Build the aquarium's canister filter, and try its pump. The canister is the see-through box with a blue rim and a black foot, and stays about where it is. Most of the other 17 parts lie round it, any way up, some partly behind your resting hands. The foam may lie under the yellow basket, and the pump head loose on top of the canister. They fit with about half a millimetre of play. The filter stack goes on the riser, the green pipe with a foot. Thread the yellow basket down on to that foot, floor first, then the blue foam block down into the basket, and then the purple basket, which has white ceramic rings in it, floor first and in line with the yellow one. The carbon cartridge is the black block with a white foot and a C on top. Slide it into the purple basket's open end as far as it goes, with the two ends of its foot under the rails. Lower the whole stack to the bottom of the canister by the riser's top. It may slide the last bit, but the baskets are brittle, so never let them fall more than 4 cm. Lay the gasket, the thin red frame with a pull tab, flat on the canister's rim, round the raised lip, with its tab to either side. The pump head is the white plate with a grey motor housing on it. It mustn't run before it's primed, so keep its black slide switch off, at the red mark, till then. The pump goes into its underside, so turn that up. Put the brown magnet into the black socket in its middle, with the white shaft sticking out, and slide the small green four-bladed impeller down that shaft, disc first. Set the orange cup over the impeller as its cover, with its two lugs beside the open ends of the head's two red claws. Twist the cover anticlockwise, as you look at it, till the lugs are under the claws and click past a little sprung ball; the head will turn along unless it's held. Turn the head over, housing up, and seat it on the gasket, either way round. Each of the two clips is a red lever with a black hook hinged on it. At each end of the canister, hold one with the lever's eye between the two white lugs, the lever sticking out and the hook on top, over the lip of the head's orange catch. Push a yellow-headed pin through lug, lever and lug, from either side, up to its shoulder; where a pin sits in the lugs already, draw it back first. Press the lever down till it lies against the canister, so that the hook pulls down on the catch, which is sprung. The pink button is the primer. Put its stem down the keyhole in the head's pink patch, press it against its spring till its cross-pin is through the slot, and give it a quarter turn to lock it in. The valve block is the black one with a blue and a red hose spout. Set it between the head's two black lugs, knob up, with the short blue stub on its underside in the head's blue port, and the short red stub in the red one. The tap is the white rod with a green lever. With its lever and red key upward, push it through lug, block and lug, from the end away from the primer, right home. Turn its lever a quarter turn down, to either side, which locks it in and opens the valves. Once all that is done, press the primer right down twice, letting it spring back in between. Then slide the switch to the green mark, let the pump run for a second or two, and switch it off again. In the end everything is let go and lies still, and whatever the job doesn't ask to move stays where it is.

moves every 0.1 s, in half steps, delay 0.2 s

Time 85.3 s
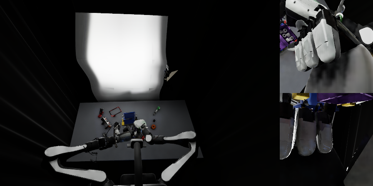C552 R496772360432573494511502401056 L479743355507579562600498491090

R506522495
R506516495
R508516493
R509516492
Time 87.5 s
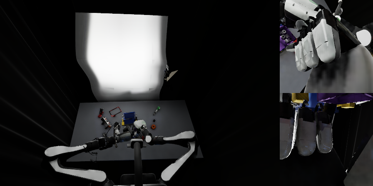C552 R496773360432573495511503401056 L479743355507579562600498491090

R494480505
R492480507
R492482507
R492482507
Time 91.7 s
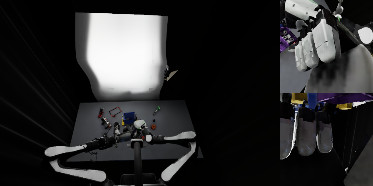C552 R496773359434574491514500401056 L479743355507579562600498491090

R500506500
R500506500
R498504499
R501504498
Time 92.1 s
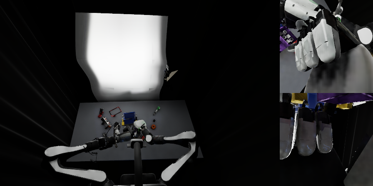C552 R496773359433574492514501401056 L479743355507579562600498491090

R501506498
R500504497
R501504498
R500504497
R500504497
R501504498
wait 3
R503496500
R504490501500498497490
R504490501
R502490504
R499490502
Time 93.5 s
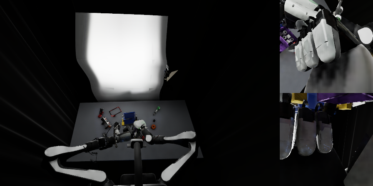C552 R496773359434575491515501401056 L479743355507579562600498491090

R499490502
R498492503
R498492503
R498492503
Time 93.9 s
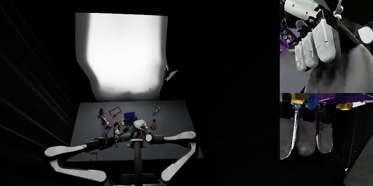C552 R496773359435575490514500401056 L479743355507579562600498491090

R499494502
R499496502
R498496503
R498496503
R498496503
R499496502
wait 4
R498502499
R498506499
R498508499
R501510498
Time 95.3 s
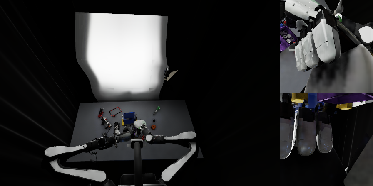C552 R496773359434575491515500401056 L479743355507579562600498491090

R502510497
R504510498
R504512498
R505514496
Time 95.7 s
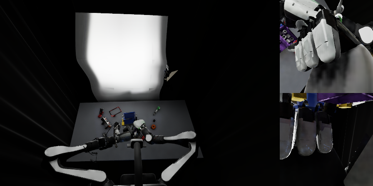C552 R495772359434574491515501401056 L479743355507579562600498491090

R505514496
R505514496
R505512496
R505510496
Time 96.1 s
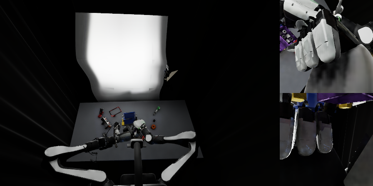C552 R495773360434574491515501401056 L479743355507579562600498491090

R506510495
R505508496
R502506497
R502506497
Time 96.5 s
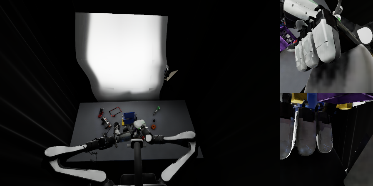C552 R496773360434574491515501401056 L479743355507579562600498491090

R502504497
R502504497
R503504500
R503504500
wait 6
R503496500
R503492502
R504494501
R504498495
R501498496
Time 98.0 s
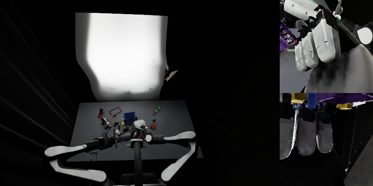C552 R496773360434574491514501401056 L479743355507579562600498491090

R500498497
R498498496
R498498496
R498498496
R498498496
R498498496
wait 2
R497492500
R496486502
R496490499
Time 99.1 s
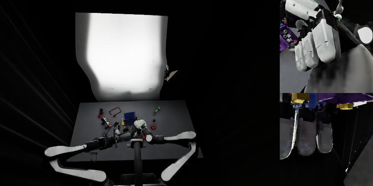C552 R497773360434575492514501401056 L479743355507579562600498491090

R493494500
R492496501
R495498504
R495498504
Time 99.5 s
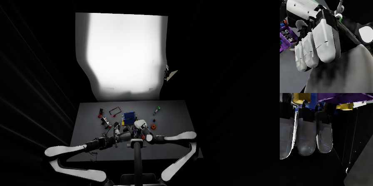C552 R497773359435575491514500401056 L479743355507579562600498491090

R495498504
R495498504
R494498501
R494498501
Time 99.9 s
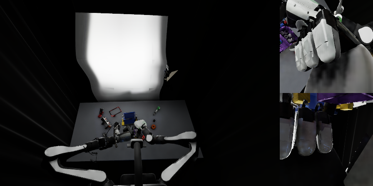C552 R497773359434575491514501401056 L479743355507579562600498491090

R494496501
R494492505
R497492508
R497492508
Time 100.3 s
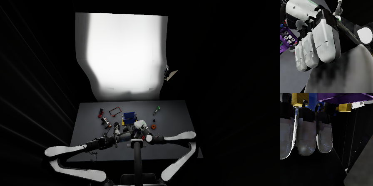C552 R497774358435575490515499401056 L479743355507579562600498491090

R498494506
R499496504
R499496502
R499496502
R499496502
R499496502
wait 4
R502504501
R502508501
R503512500
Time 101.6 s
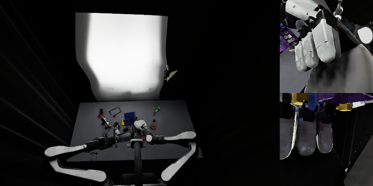C552 R497774359434575490515500401056 L479743355507579562600498491090

R504516498
R504518495
R506522495
R505520494
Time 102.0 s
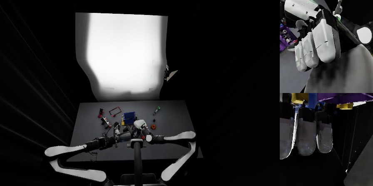C552 R496774360433574492514502401056 L479743355507579562600498491090

R508520493
R507518490
R506512492
R505510494
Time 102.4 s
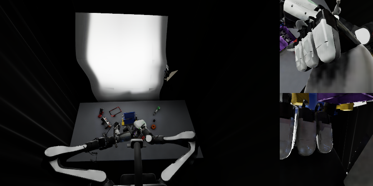C552 R496775360433574492514502401056 L479743355507579562600498491090

R505510494
R504508495
R502506497
R501504498
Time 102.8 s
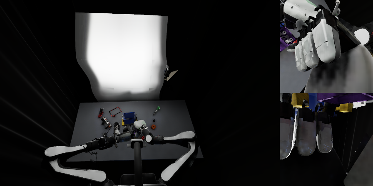C552 R496775360434574491514501401056 L479743355507579562600498491090

hold
hold
hold
R500508500
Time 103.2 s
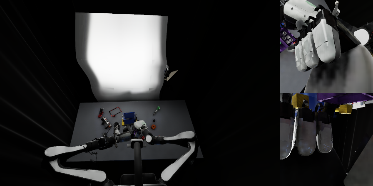C552 R496776359434575491514501401056 L479743355507579562600498491090

R498518499
R498528499
R498530499
R500528500
R498522499
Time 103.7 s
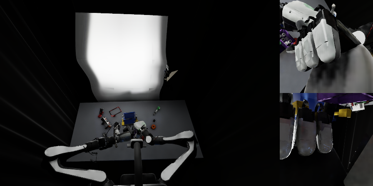C552 R497780359434575491515501401056 L479743355507579562600498491090

R498516499
R497514500
R497514500
R498516499
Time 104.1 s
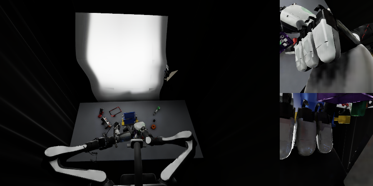C552 R497783359434575491515500401056 L479743355507579562600498491090

R498512499
R498508499
R499502502
hold
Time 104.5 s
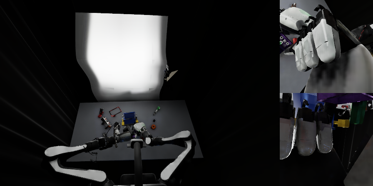C552 R496786359434575491515500401056 L479743355507579562600498491090

hold
R500500500500500500520
R500500500500500500520
R500500500502500501516
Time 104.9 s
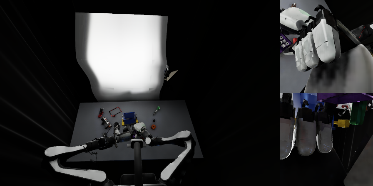C552 R496786359434575491514501401056 L479743355507579562600498491090

R500500500502500501509
R500500500500500500506
R500498500500502500505
R499498502500502500505
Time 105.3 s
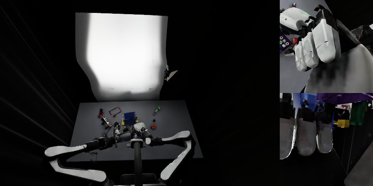C552 R496786359434575491515501401064 L479743355507579562600498491090

R497498500
R497498500
R497498500
hold
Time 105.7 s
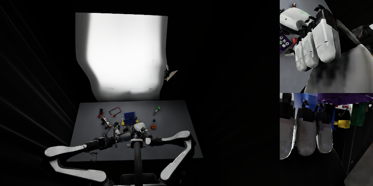C552 R497786359434575491514501401065 L479743355507579562600498491090

hold
R503484502 L495506494496494495460
R508470503 L488512489493488490460
R509446504 L479524484483478482471
R514430508 L478524483483474477488
R510448507 L471528485481470475500
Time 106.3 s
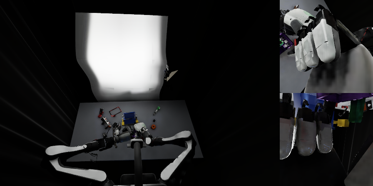C552 R497784358435575490514500401065 L477744355506579561600495497061

R504474505 L467528487483468477500
R502492504 L465530486483466480500
R499496502 L465530486483466480500
R497496500 L466530485483468477500
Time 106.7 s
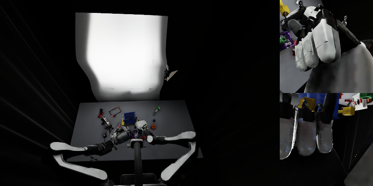C552 R499777360435575492513501401065 L470748353505583555597482518054

R497496500 L465528486484468478500
R497496500 L467528487486468479500
L468528486486468479500
L468528486484468478500
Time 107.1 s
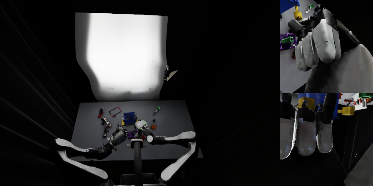C552 R499777360434575492513501401065 L462754351506588548587472541054

L466528485484468478500
L465528486486468479500
L465528486486468479500
L466528485486468479500
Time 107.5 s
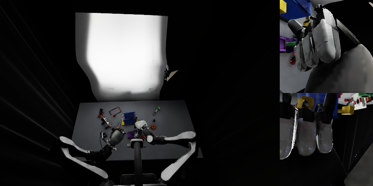C552 R499777360434575492514501401065 L455758349508591541571466561054

L466528485487468480500
L464528488486468482500
L463528489486468482500
L462528491486466482500
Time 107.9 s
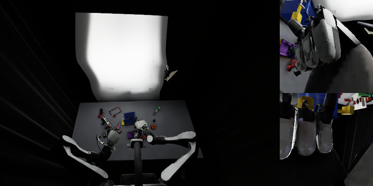C552 R499777360434575492514501401065 L447763347513593536551463578054

L464528488487466480500
L464526488487468480500
L464524491487468480500
L462524491488468483500
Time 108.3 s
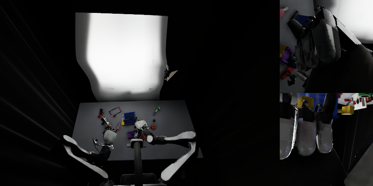C552 R499777360434575492514501401066 L441769344518594530528466590054

L462524491488468483500
L460524490488468483500
L459524491486468482500
L459524491486468482500
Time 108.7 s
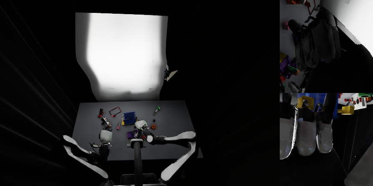C552 R499777360434575492514501401066 L434774342525593526504472596054

L459524491488468483500
L457524490488468483500
L460524490486468482500
L460520493488470483500
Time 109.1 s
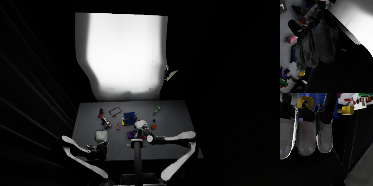C552 R499777360434575492514501401066 L426779340533591525476483596054

L466518495491474486500
L472514494493480490500
L479512494493484492500
L484510495493488492500
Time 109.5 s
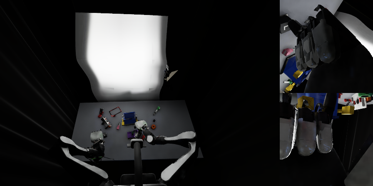C552 R499777360434575492514501401066 L420783338538589525459492591054

L485508496495488494500
L485508496495490494500
L485508496495490494500
L485508496496490495500
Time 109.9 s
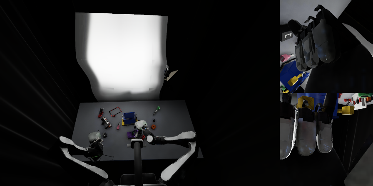C552 R499777360434575492514501401066 L417784337540588525452497588054

L490504497497492498500
L494502498
hold
hold
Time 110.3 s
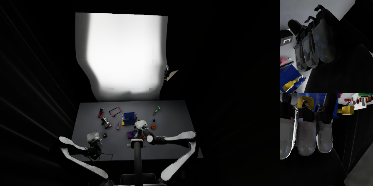C552 R499777360434575492514501401066 L415786336541588525447501585054

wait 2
L508502519505502494500
L517504538508506486500
L524506558513510480500
L526508562513510477500
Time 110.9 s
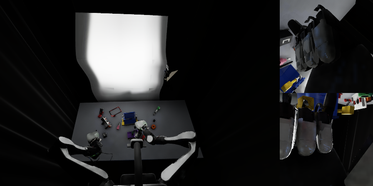C552 R499777360434575492514501401066 L416786340545585527448501585053

L521508546510508483500
L518510536508506486500
L520514530507506488500
L519516527503506490500
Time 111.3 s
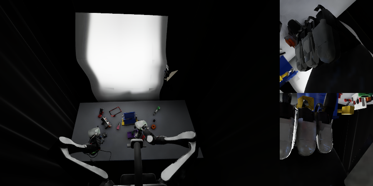C552 R499777360434575492514501401066 L419786349556577531451500587053

L517514523503506492500
L512510514502504494500
L509512504
L510516500
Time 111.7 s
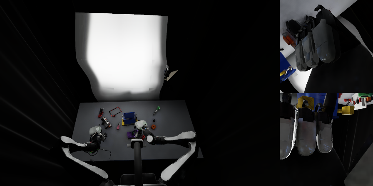C552 R499777360434575492514501401066 L422788354562572532454500589053

L510518500
L511520498
L508520499
L508518499
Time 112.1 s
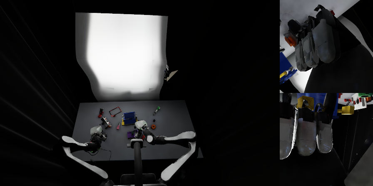C552 R499776360434575492514501401066 L423790355562571532454500589053

L507512498499500502460
L506506499499500502460
L504504498498500499460
L504502498500500497472
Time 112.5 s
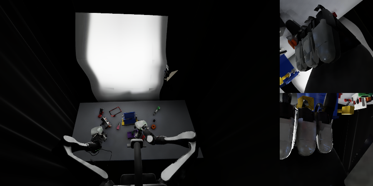C552 R499776360434575492514501401066 L423793355562572531454500589037

L503502500500500500472
L503502500500500500472
L504502498
L504502498
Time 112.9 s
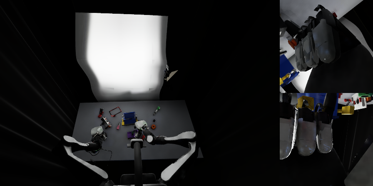C552 R499776360434575492514501401066 L423793355562572531454500589032

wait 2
R507498498503496492527 L506480499
R511496496504492485527 L511460498
R516490492502488481521 L534456501501506498490
R519486495503486477512 L553464500501510498490
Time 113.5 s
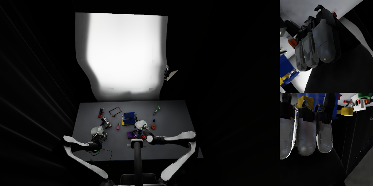C552 R500777359439579491517501401080 L425790355562572531455501589032

R515488496502490484508 L548478499501510498490
R512488497504492485506 L556486495501510498490
R516490495505488481505 L564490496501512498490
R514490495502490484500 L566492495501512496490
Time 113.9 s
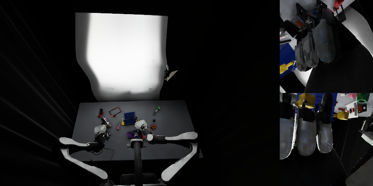C552 R503775358451586488524500403088 L433786355564572528460501592032

R514488495502490484500 L570496493500514497490
R516490495505488481500 L574494496501514498490
R514490495503488482500 L571494496501512498490
R514490495502490484500 L570496493500514497490
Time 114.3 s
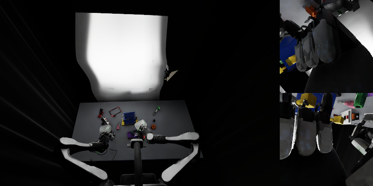C552 R507774357464592487532499405089 L445785354566572522468500595032

R514490495502492484500 L565496494500512497490
R511490496502492487500 L558494496501510498490
R508492496503494490500 L548496496501508498490
R506494499502496494500 L528498496
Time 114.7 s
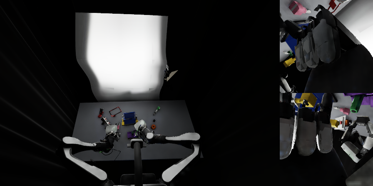C552 R510773356477596486539496408089 L457784354568571517476500597032

R507496498502496494500 L521498499500504500490
R508496499502496491500 L519498502
R508496499502496491500 L523496503
R506494499500496493500 L520498503500502500490
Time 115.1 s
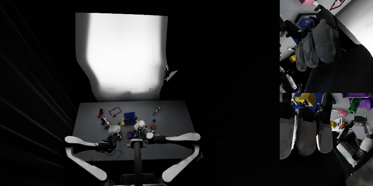C552 R511772355484598487542495410089 L463784353569571514480500598032

R506496499500496493500 L516500502
R504496498501498496500 L516500502501502498490
R506496499502498494500 L516498502
R507496498502498494500 L512498504
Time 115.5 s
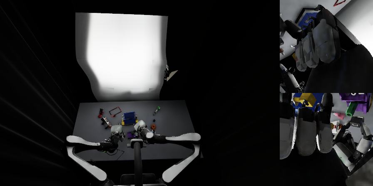C552 R512771355490599487545493411089 L467783353570571513481501598032

L508498503
hold
hold
L496498502
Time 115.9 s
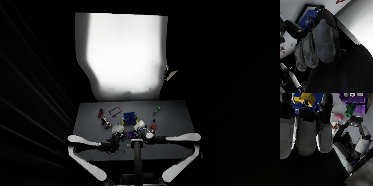C552 R513771355493599487546492412089 L470783353570570513482500598032

L496498502
L496498502
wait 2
L503500502500506500490
L510498503498508499490
L508498503498506499490
L503498502
hold
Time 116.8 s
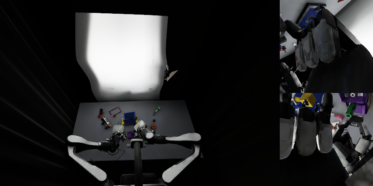C552 R513771355493599487546492411089 L471783353571570510485501599032

hold
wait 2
L506500499
L512500501
L519500502
